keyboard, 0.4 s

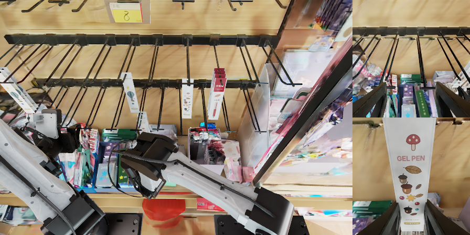R -138 741 458, 2 13 99, 100 1 -2, 32. L -346 530 377, 1 36 93, 100 -1 -1, 62. Camera 1051, -1 79 61, 100 1 0

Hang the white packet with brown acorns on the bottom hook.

R> a1 s4 z30 L> d5 f1
